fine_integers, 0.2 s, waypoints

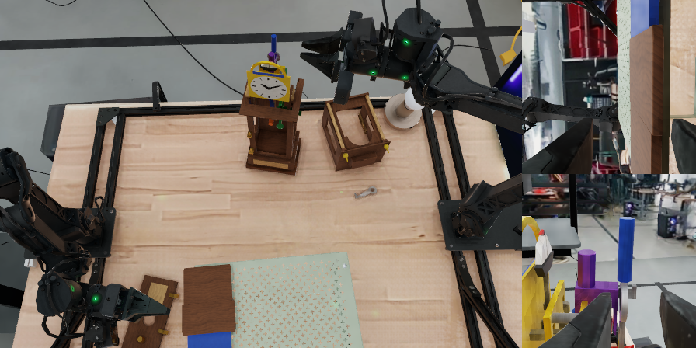R 238 -70 396, 22 98 1, 98 -22 0, 21. L -196 225 172, -16 -99 -5, 1 5 -100, 34. Camera -287 1 1009, 41 3 -91, -1 -100 -4
23813,-7005,39604,-13609,-10894,-13789,2077,-19605,22503,17169,-1797,-21942,20843,3403

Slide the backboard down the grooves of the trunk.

23814,-7005,39673,-13705,-10859,-13673,2067,-20327,22705,16330,-1980,-22042,20741,3360
